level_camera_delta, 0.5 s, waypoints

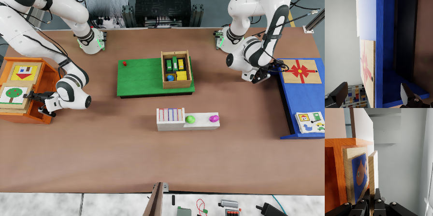R -744 806 340, -99 4 10, -4 -100 1, 9. L 678 867 525, 94 35 0, -35 94 0, 89. Camera 1049, -1 95 32, 100 1 0

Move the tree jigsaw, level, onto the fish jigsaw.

R501508492500498504491 L499500500500500500501
